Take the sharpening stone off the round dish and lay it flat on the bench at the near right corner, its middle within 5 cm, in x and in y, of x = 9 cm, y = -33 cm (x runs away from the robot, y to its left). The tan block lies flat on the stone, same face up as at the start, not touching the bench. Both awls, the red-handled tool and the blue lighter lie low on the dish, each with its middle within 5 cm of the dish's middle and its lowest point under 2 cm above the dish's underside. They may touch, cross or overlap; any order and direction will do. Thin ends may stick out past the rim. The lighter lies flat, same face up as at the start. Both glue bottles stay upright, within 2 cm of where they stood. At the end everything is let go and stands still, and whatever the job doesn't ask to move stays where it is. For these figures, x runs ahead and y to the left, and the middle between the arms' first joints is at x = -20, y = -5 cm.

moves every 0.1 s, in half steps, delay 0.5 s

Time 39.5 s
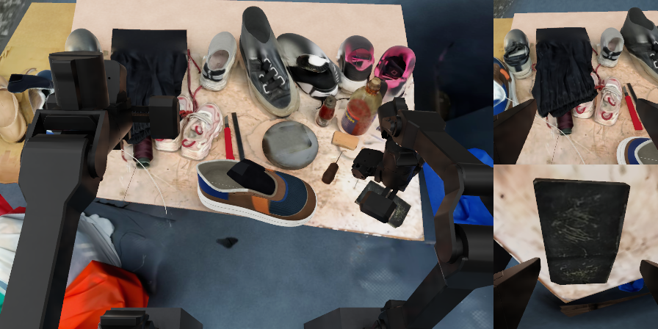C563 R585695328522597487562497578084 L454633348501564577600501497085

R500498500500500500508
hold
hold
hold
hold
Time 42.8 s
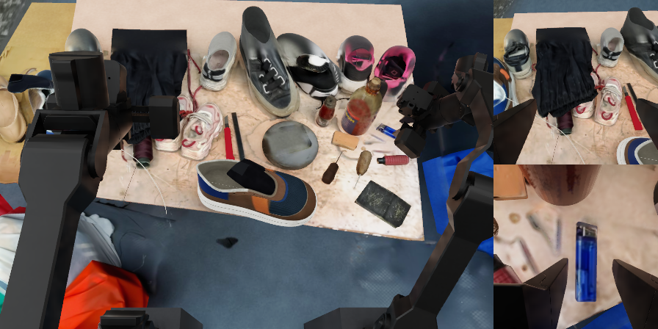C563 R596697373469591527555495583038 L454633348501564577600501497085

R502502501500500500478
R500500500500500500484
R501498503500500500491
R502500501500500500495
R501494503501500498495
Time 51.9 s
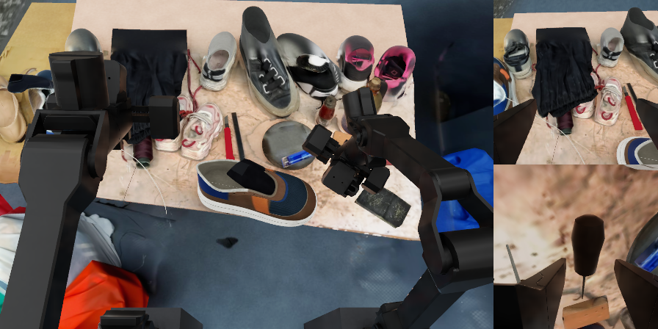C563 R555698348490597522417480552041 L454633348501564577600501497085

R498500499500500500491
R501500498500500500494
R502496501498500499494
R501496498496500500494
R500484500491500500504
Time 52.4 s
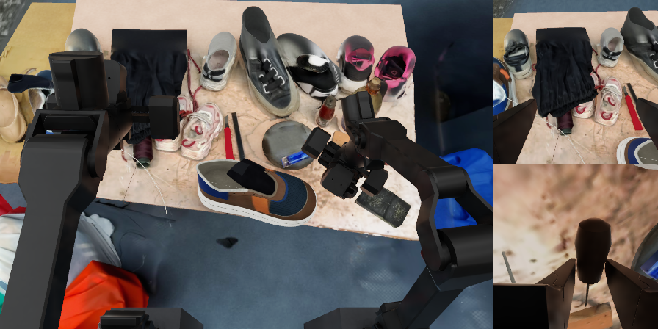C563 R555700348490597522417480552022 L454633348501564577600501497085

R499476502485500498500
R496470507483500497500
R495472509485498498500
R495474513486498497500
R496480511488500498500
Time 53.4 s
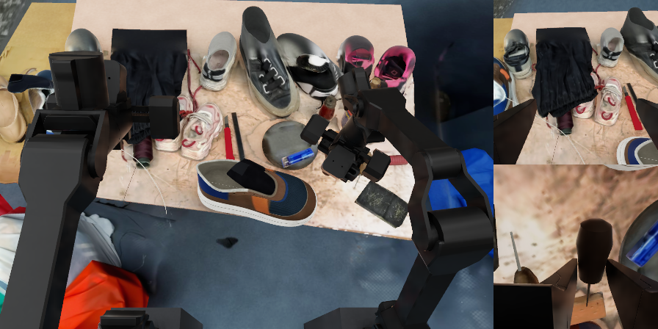C563 R554692350492600506416490554022 L454633348501564577600501497085

R464500528508490502500
R379500577524470506500
R302496605536454509500
R317494579532460509500
R411498533515482506500
R483500509
R503500502
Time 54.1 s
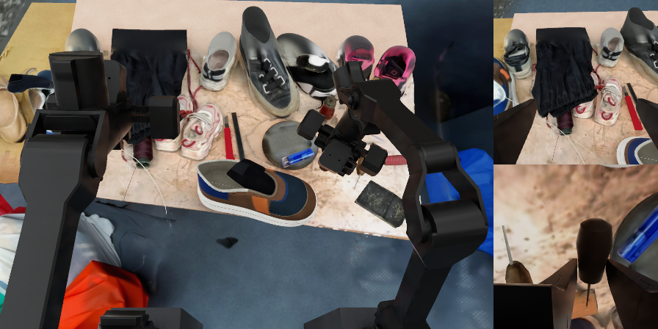C563 R545692357491599511412487546022 L454633348501564577600501497085

hold
hold
hold
hold
R500510500497500498500
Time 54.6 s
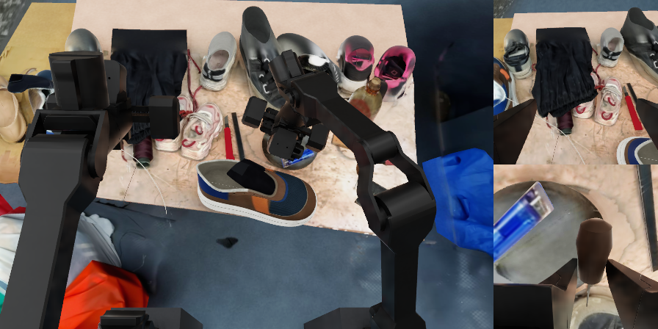C563 R522692367483596522407477528022 L454633348501564577600501497085

R500518500
R500522500495500497500
R502514501
R499510502
R497510501
R498510499
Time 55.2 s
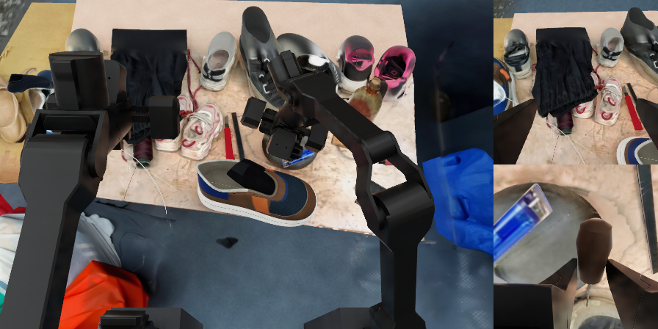C563 R522694367484597520407478528022 L454633348501564577600501497085

R498506499
R497500501500500500514
R496502500500500500513
R496498503502500501508
hold
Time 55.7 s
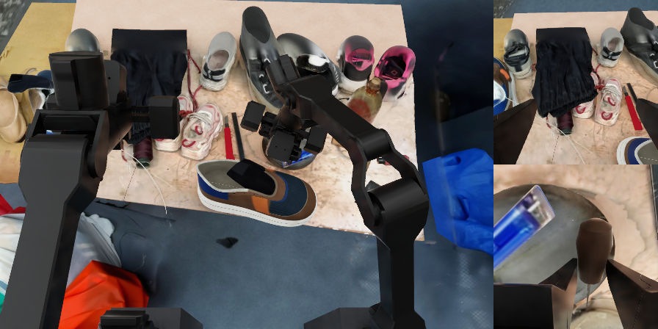C563 R522697367485597519406480529022 L454633348501564577600501497085

R498498499
R500496500
R502488501502502501500
R503480502503502502500
R504476500505500503500
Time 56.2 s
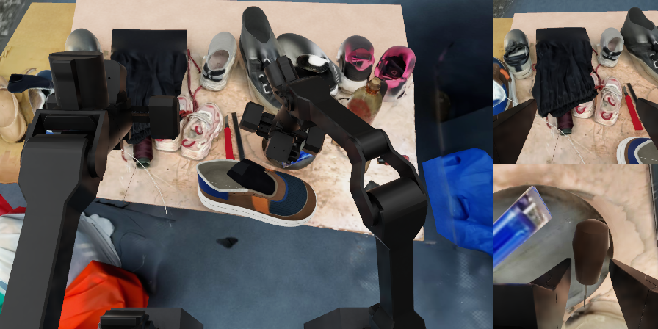C563 R521698367485597519406479528032 L454633348501564577600501497085

R506474501505500503500
R507484499503500502514
R503488499502500501514
R501496498500500500505
hold
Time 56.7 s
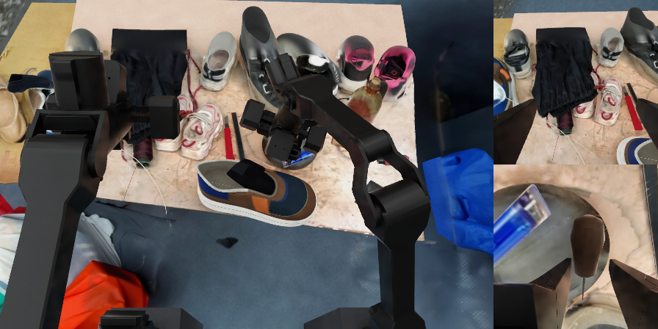C563 R522694367484596522407478529032 L454633348501564577600501497085

hold
hold
hold
hold
hold
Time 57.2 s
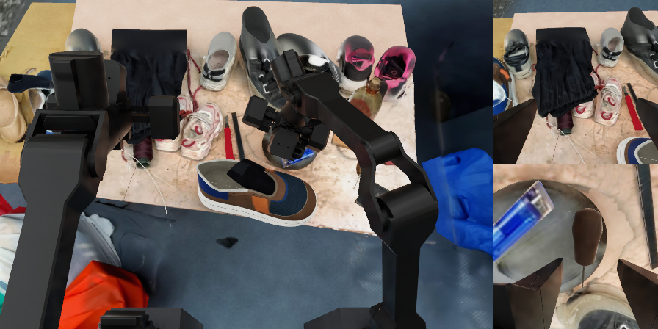C563 R522692367483596523407477528046 L454633348501564577600501497085

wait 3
R528502499
R594504495497506496500
R671508480496512495500
R714512456494516494500
R711514434493516496500
R669512427494512499500
R603510443497508501500
R541506472
R506502494
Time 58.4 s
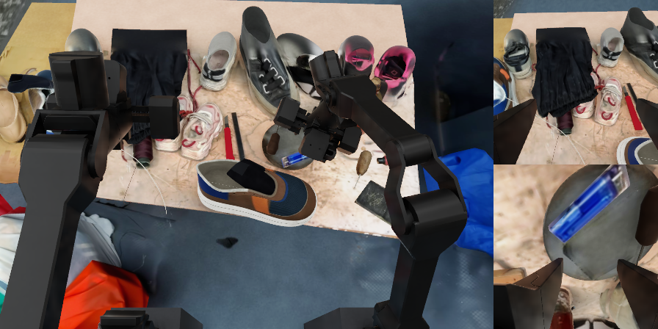C563 R551692364486597522409479535046 L454633348501564577600501497085

hold
hold
hold
hold
R500510500
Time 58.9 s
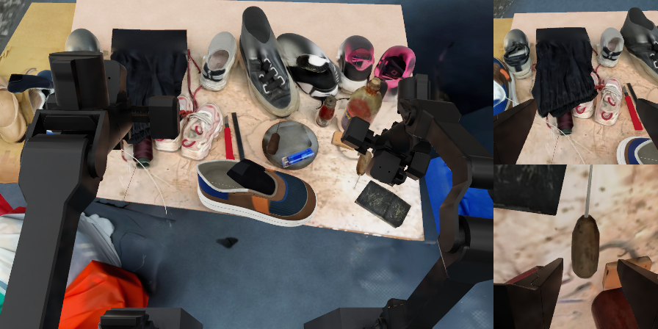C563 R574694353487597520411480541046 L454633348501564577600501497085

R499522502
R498528499
R498522499500498500500
R500516500
R500514500
R498512499500500500494
R497510496500500500494
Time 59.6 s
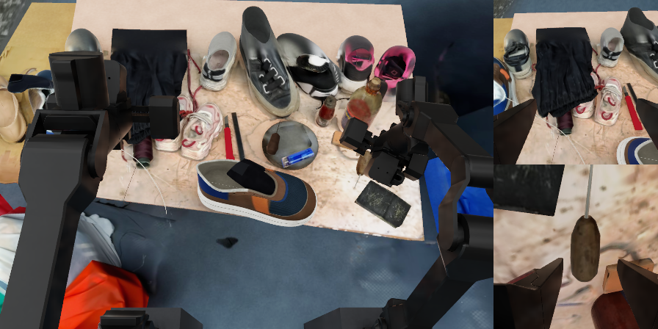C563 R574697353487597521411479541046 L454633348501564577600501497085

R501504498498500499479
R500502500498500499484
R500502500500500500491
R499502497500500500495
R499498497498498499495
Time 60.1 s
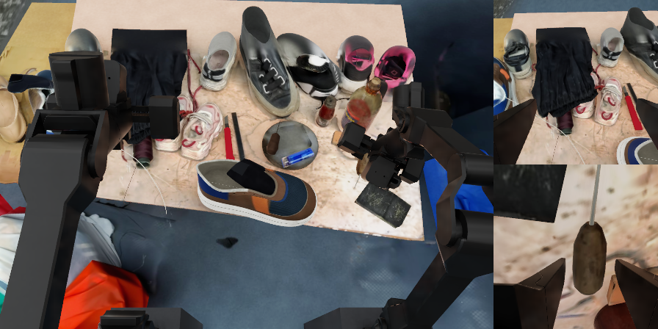C563 R574700353487597521411479541037 L454633348501564577600501497085

R498494499498500499495
R500484500497500501505
R501478498496500500500
R493474496496500500500
R486476492496500500500
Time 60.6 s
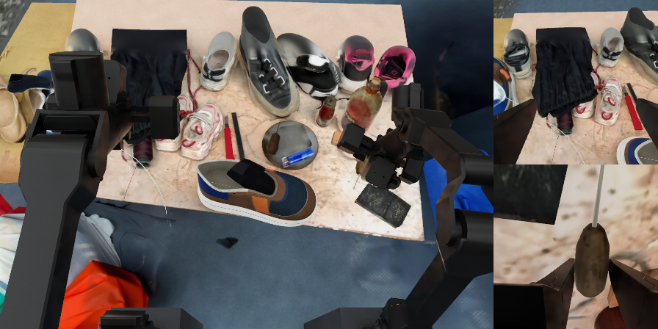C563 R574700353487597521411479541027 L454633348501564577600501497085

R484474491495500502500
R490482494
R497492498
hold
hold
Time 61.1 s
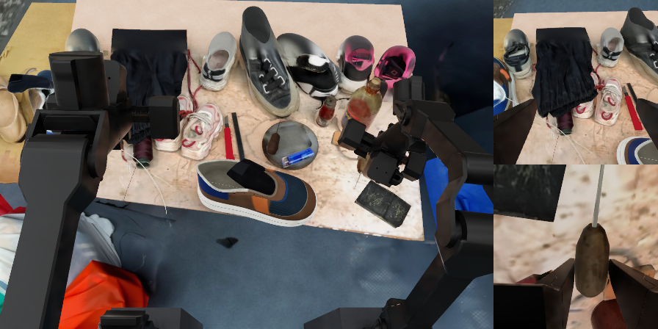C563 R573695352487598517411481541027 L454633348501564577600501497085

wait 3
R483498518501500498500
R432496561507500499500
R367490604516500500500
R318490614520500504500
R313492593519500506500
R364496555512500507500
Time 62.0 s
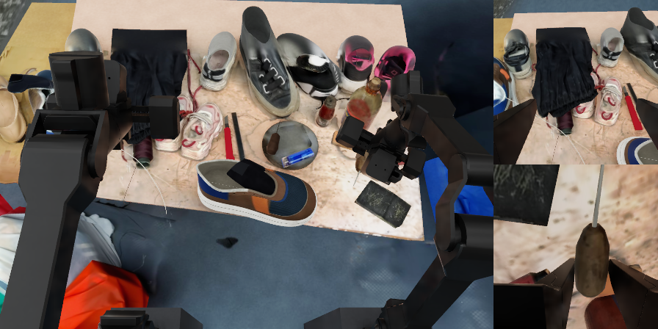C563 R571693352487598515411482542027 L454633348501564577600501497085

R443498521505502503500
R493500505
hold
hold
hold
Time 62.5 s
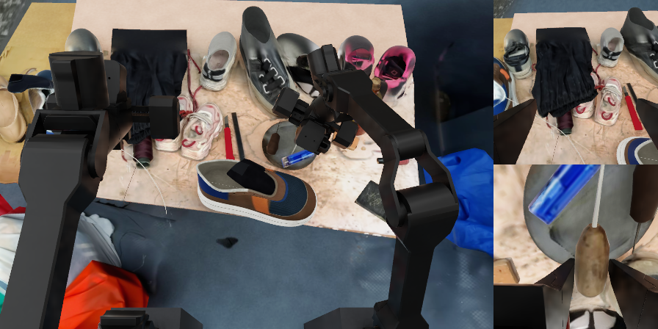C563 R532692374484595528411474538027 L454633348501564577600501497085

hold
R498508499494498499500
R498516499488500498500
R498520499488500498500
R500518500490500497500
R500510500
R500508500
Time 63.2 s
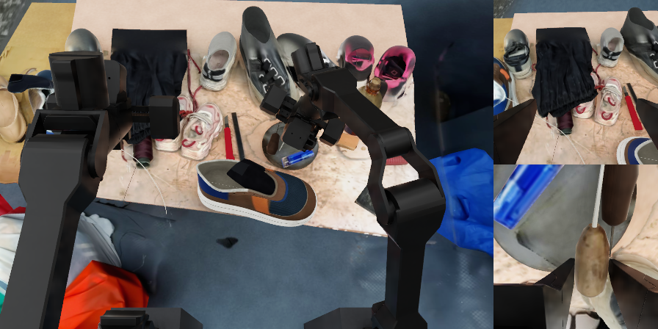C563 R532693375485595528411475539027 L454633348501564577600501497085

R500510500
R500512500
R500510500
R498504499500500500514
R497500501500500500512
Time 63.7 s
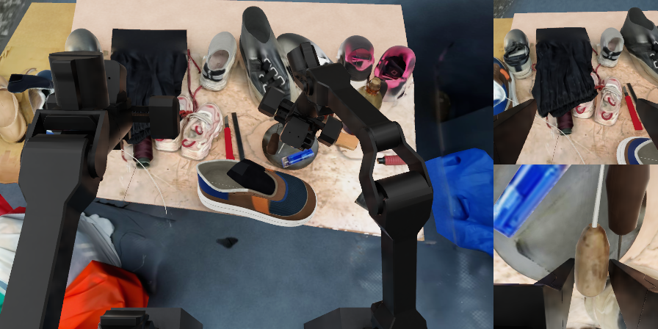C563 R532696374487597521411479540027 L454633348501564577600501497085

R497500501500500500507
hold
R500498500
R502496501
R503488499503500499500
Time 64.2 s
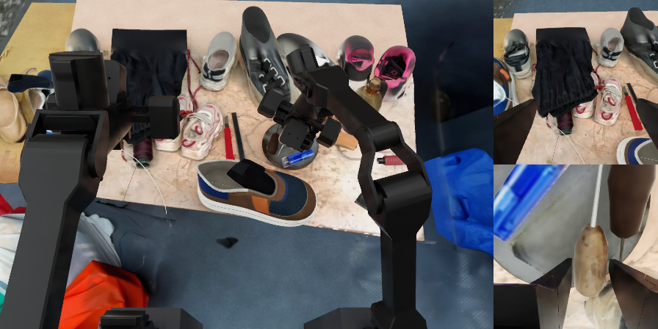C563 R531698374487597521411479540042 L454633348501564577600501497085

R500482500506498501500
R505476498508496502500
R507474499508494502500
R507482499504496500540
R505490498503498499540
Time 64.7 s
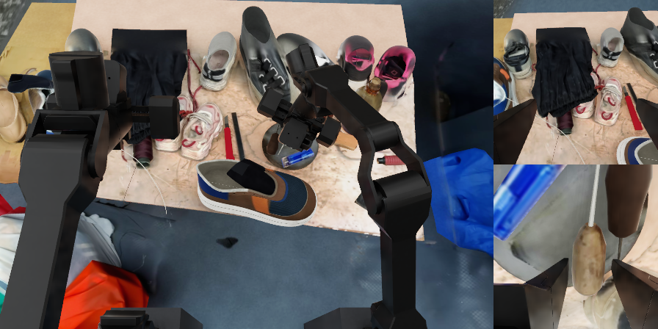C563 R531697375487597521411479540036 L454633348501564577600501497085

R501496498500500500527
R501500498500500500505
hold
hold
hold
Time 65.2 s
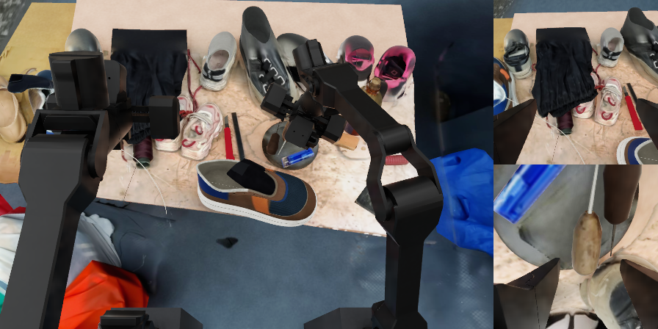C563 R533692375485595526410476536073 L454633348501564577600501497085

hold
R541504496500500491500
R634516481501498469500
R704524458499498452500
R676522451496498457500
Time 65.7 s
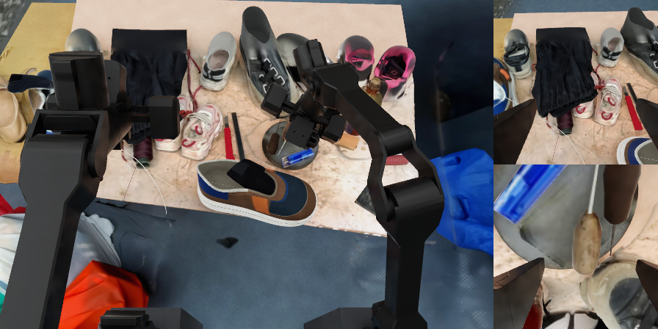C563 R533691375485595527410476536078 L454633348501564577600501497085

R582510472497498480500
R511502492
hold
hold
hold
hold
